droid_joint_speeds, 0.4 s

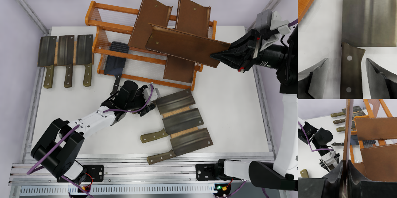R joints -6 88 110 -49 -76 -26, 334 -179 436, 31 94 -10, 95 -31 0, 6. L joints -37 103 52 11 26 22, 314 -5 39, 29 -77 -57, -94 -34 -3, 60. Camera 56 15 885, 31 -2 -95, -1 -100 1

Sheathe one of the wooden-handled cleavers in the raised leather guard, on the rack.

[-0.02, 0.00, 0.00, 0.01, 0.00, 0.00, 1.00, 0.00, 0.11, -0.02, 0.02, 0.01, 0.00, 0.43]
